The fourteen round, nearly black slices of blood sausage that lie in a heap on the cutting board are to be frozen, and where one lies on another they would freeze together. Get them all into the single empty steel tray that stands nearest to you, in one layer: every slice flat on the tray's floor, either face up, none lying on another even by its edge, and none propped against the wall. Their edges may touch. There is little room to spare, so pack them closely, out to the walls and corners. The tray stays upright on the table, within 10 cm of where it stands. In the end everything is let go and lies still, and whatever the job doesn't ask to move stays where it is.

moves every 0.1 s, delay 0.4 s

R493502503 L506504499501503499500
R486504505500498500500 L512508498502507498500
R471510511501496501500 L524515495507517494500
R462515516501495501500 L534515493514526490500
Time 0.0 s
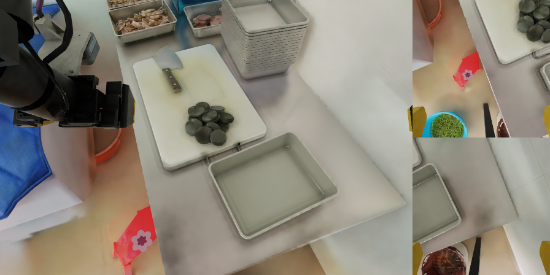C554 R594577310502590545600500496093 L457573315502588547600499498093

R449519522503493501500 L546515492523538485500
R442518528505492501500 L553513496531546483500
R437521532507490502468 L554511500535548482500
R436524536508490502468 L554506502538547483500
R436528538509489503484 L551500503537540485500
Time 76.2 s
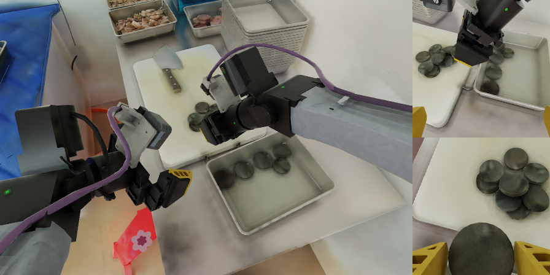C554 R512619336464582544580503560050 L487593309568548556564497423093

R502508496514503509500
R495502504515503510500
R491492511515503511500
R489486513514503511500
R489481515512502509500
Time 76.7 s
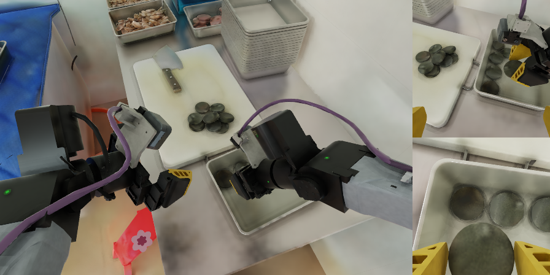C554 R526632315468584544581500558050 L487593309568548556564497423093

R489480514511502508500
R490480513509502507500
R491482511508502506500
R492483510507502505500
R492484510507502505500
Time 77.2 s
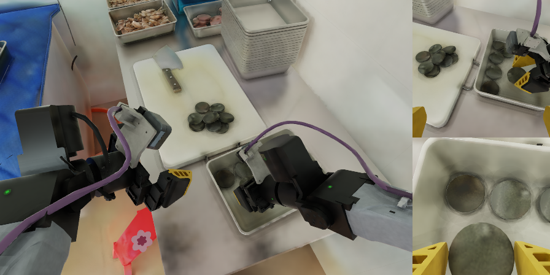C554 R526635314465580549582500558050 L487593309568548556564497423093

R493485509506501504500
R495489507504501503500
R497493504503501502500
R498496503
R499497502
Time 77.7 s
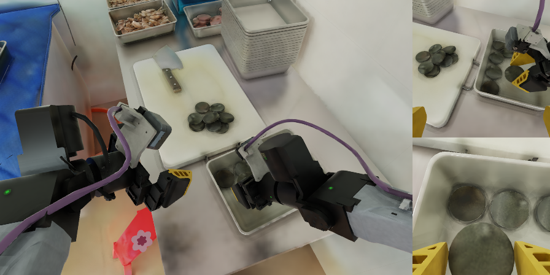C554 R524632316463576553582500557050 L487593309568548556564497423093

hold
hold
hold
R501507500498500499500
R501514500496500497500
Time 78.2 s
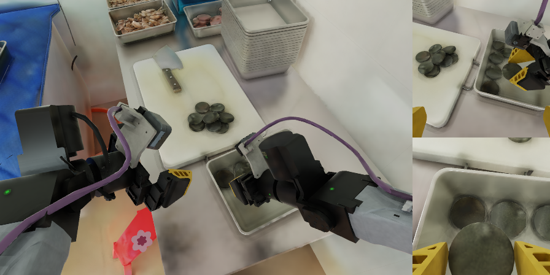C554 R523631317462574555583500556050 L487593309568548556564497423093

R501526500494500496500
R502538500492501494500
R502543501491501493500
R503540500492501494500
R502530501494501495500
R502524501496501497500
R502518501496501497500
R503515500497501498500
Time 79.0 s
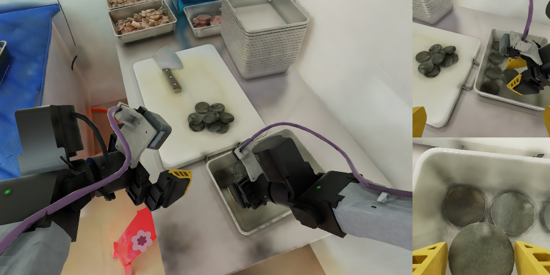C554 R524640317466579550583500556050 L487593309568548556564497423093

R503514499497500498500
R503513499497500498500
R504514498496500497500
R504515498496500497500
R503513497496500497500
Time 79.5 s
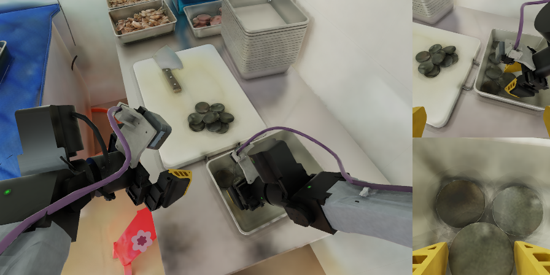C554 R523642318466580550583500556050 L487593309568548556564497423093

R502508498498500498500
R501503499
hold
hold
R501500501
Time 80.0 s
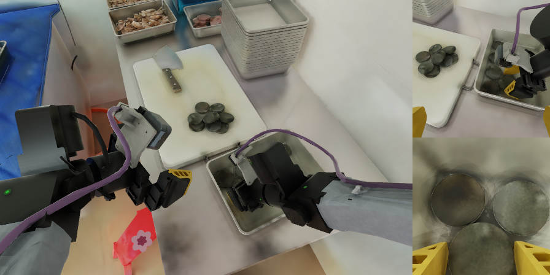C554 R524645317468582548583500556050 L487593309568548556564497423093

R501499502501501499500
R501499503
R501498504502501500500
R501498504
R500498504
R501498504502501500514
R501498503502501500511
R501492504503501501507
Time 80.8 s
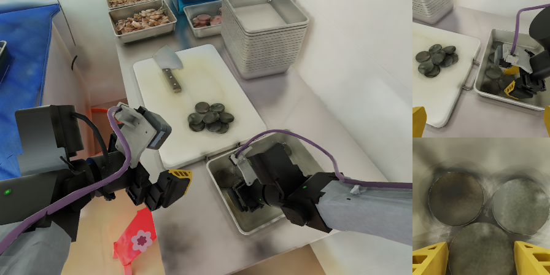C554 R524645317469582548583499556050 L487593309568548556564497423093

R502487505503501502500
R502474505506502504500
R503461506508502506500
R496446516510501507500
R490440524509501506500
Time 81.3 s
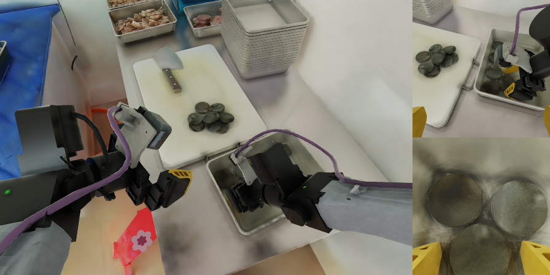C554 R524645318469581549583499555061 L487593309568548556564497423093

R478444539505499504500
R470449547502498502500
R467467550497496499500
R468487546493494496500
R470501541490493495500
